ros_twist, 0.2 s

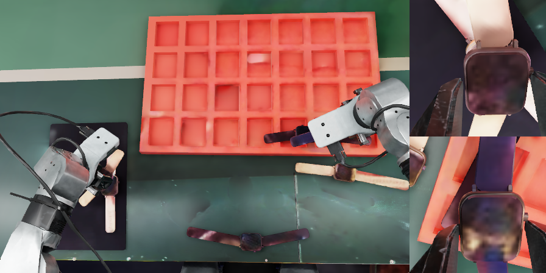R 350 -190 130, 9 5 -100, 93 36 10, 35. L 264 296 69, 2 -6 -100, -57 -82 3, 35. Camera 158 9 845, 24 9 -97, 0 -100 -9

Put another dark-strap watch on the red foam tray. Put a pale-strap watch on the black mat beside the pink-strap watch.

right_twist: {linear: {x: 0.046, y: 0.032, z: -0.002}, angular: {x: 0.05, y: -0.06, z: -0.33}}
right_gripper: {position: 0.000}
left_twist: {linear: {x: -0.004, y: 0.026, z: -0.001}, angular: {x: 0.02, y: 0.01, z: 0.33}}
left_gripper: {position: 0.000}
